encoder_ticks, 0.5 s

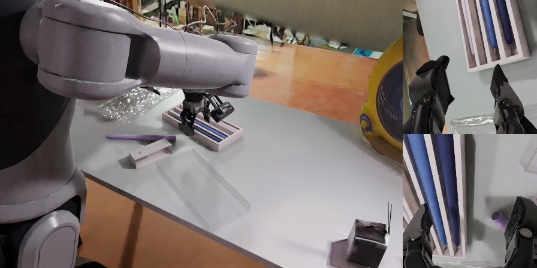R joints -11 -73 -7 -70 152 23 -72, 455 -80 64, 6 -6 -100, -99 12 -7, 90. L joints 39 -57 -38 -58 129 -29 48, 525 131 120, 25 -81 -53, -67 25 -70, 44. Camera -254 -623 665, 66 49 -57, 60 -80 0
1925,1217,1969,1255,3780,2309,1223,90,2488,1403,1620,1392,3520,1715,2592,44

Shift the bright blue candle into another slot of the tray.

1939,1224,1945,1324,3877,2400,1205,121,2505,1403,1616,1374,3518,1717,2580,44
